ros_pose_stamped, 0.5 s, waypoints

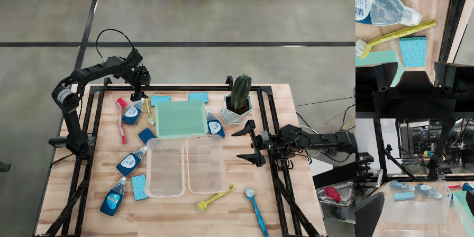R -23 -215 210, -11 99 3, 99 12 -4, 80. L 297 171 92, -4 -47 -88, 100 -8 0, 60. Camera -297 13 1043, 42 0 -91, 0 -100 0
right_pose: {position: {x: -0.0234, y: -0.2148, z: 0.2105}, orientation: {x: -0.472, y: -0.510, z: -0.468, w: 0.546}}
right_gripper: {position: 0.0798}
left_pose: {position: {x: 0.2974, y: 0.1715, z: 0.0918}, orientation: {x: 0.714, y: 0.657, z: -0.177, w: 0.165}}
left_gripper: {position: 0.0597}

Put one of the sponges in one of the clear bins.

left_pose: {position: {x: 0.2948, y: 0.1415, z: 0.0175}, orientation: {x: 0.717, y: 0.653, z: -0.178, w: 0.165}}
left_gripper: {position: 0.0795}
